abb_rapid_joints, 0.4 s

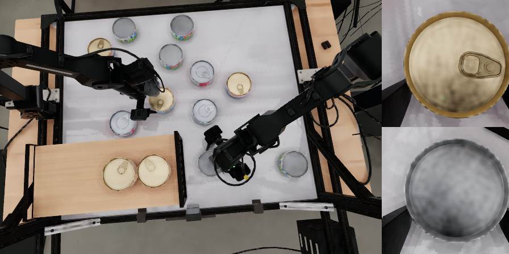R joints 31 109 56 -10 0 0, -208 -104 23, -23 40 -89, 86 51 0, 79. L joints 5 100 49 -13 6 13, 9 87 35, -8 -45 -89, -99 17 0, 78. Camera -231 -22 789, 18 -1 -98, -8 -100 -1
T_ROB_R: MoveAbsJ [30.6,108.7,56.4,-10.4,-0.2,0.4], vmax, fine, tool0;
T_ROB_R: g_MoveTo 78.9;
T_ROB_L: MoveAbsJ [4.6,99.9,49.3,-13.1,6.2,12.7], vmax, fine, tool0;
T_ROB_L: g_MoveTo 78.2;

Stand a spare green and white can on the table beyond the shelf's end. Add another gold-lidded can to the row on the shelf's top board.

T_ROB_R: MoveAbsJ [33.0,107.2,59.0,-14.5,0.8,2.5], vmax, fine, tool0;
T_ROB_R: g_MoveTo 37.6;
T_ROB_L: MoveAbsJ [1.5,86.7,53.3,-30.4,5.7,12.5], vmax, fine, tool0;
T_ROB_L: g_MoveTo 37.3;
